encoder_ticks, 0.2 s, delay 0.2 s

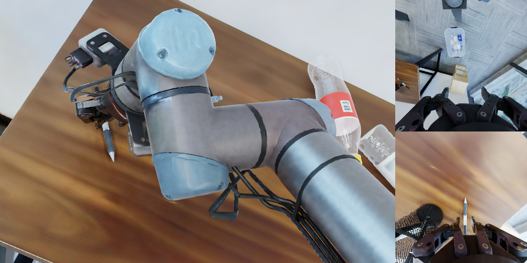R joints 108 -69 92 -131 -91 4, 619 -80 36, 31 8 -95, -25 97 0, 32. L joints 72 -127 112 -102 -83 -15, 370 468 268, 48 -2 -88, 1 100 -1, 88. Camera 157 22 706, 54 -29 -79, -3 -95 32
3272,1260,3095,562,1012,2090,32,2872,607,3318,884,1109,1880,88

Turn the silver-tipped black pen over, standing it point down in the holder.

3261,1569,2534,1180,1033,2080,32,2872,607,3318,884,1109,1880,88
